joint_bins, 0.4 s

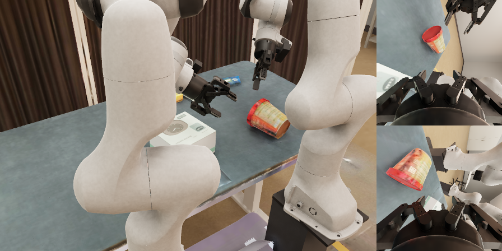R joints -11 21 -18 -112 21 77 40, 371 -358 194, -55 62 -56, -56 22 80, 75. L joints -23 11 -12 -132 -67 119 9, 321 -175 180, -45 -70 -56, -41 -39 82, 75. Camera -422 427 764, 70 -43 -57, -53 -85 0

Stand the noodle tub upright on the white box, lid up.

113 147 121 148 127 112 128 225 120 137 118 133 99 141 121 226
